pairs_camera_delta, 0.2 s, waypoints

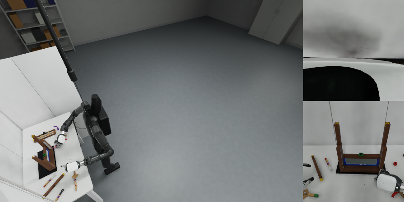R -1154 550 1793, -58 77 27, 53 61 -60, 14, tips -57 135 171, -53 172 165, -41 122 106, -58 127 97, -85 124 93. L -878 647 1495, -88 18 43, -45 -6 -89, 51, tips -5 116 188, -5 188 182, 5 124 115, 24 130 113, 45 130 116. Camera 1692, 0 -70 -72

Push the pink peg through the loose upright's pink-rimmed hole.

R: position x=-10 y=+0 z=-3 rotation rx=-0.4 ry=+0.2 rz=+1.2 grip=-14 thumb thumb_x=+0 thumb_y=+0 thumb_z=+0 index index_x=+0 index_y=+0 index_z=+0 | L: position x=+0 y=+0 z=+0 rotation rx=+0.1 ry=-0.1 rz=+0.0 grip=-1 thumb thumb_x=+0 thumb_y=-1 thumb_z=+0 index index_x=+0 index_y=+1 index_z=+0
